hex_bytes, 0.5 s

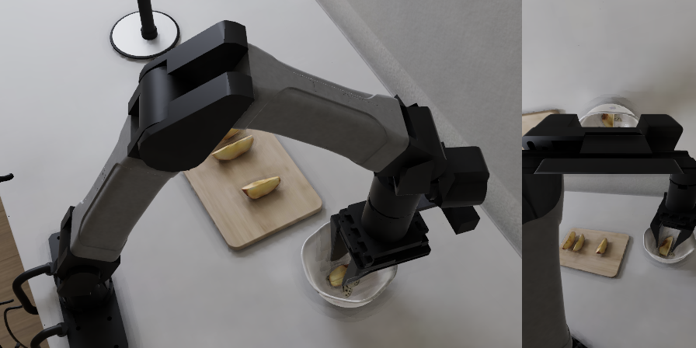R 108 817 437, -4 100 0, 32 1 -95, 35. Camera 856, 0 81 58, 100 0 0

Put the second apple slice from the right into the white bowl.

7FC7FF5FB7F28067FF862
